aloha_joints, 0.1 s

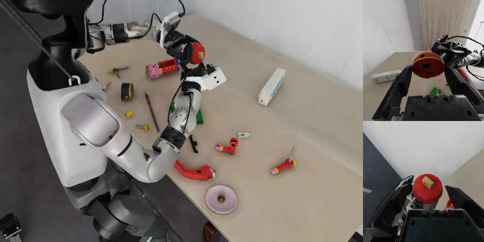R joints -33 -13 10 -3 92 21 5, 363 20 219, 61 71 35, 53 -4 -85, 79. L joints -70 57 -54 19 -68 -1 -51, 364 33 219, 25 -96 -9, -96 -24 -13, 62. Camera -66 -547 624, 40 61 -69, 83 -56 0
[-1.219, 0.994, -0.941, 0.332, -1.191, -0.025, -0.897, 0.77, -0.577, -0.225, 0.179, -0.051, 1.612, 0.373, 0.087, 0.99]

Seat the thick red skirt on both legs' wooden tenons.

[-1.219, 0.994, -0.941, 0.332, -1.191, -0.025, -0.897, 0.61, -0.616, -0.206, 0.190, -0.008, 1.600, 0.365, 0.085, 0.99]
